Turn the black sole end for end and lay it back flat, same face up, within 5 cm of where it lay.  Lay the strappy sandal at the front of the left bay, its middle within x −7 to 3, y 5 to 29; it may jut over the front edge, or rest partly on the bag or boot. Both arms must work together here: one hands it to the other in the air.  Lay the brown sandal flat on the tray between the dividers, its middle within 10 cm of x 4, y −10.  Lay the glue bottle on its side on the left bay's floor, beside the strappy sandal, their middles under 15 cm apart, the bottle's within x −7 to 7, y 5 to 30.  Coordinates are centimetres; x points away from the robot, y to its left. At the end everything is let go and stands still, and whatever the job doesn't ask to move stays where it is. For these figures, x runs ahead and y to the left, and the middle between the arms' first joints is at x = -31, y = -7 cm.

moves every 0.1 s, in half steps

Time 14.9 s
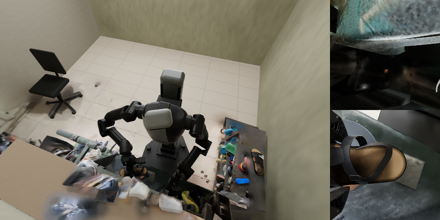C554 R432865350505599487512486402083e383782427 L516875286491558419401504514072e576808399

L506464546499498504490
L514458554501502504490
L523456562502506502490e562470540
L530460563502510502490e570462540
L532470563500512502490
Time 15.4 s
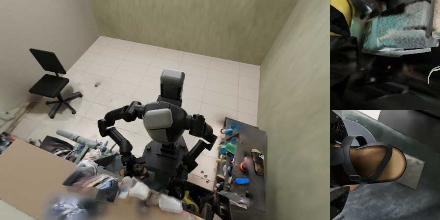C554 R432865350505599487512486402083e383782427 L520866300485559421402501519072e587802409

L524484546500510500490
L523490548500510500490
L522488557500512502490
L521494549500508500490
L518490547500506500490
